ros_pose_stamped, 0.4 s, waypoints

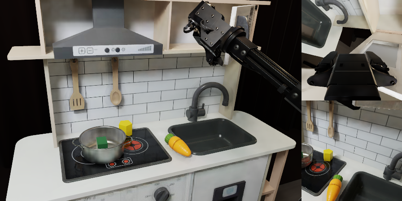R 264 -56 291, 47 -73 -50, 28 -41 87, 50. Camera -199 332 394, 84 -39 -37, -41 -91 4
pose: {position: {x: 0.2637, y: -0.0563, z: 0.2914}, orientation: {x: 0.828, y: 0.250, z: 0.140, w: 0.482}}
gripper: {position: 0.0500}

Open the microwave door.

pose: {position: {x: 0.2549, y: -0.0631, z: 0.2893}, orientation: {x: 0.828, y: 0.256, z: 0.143, w: 0.477}}
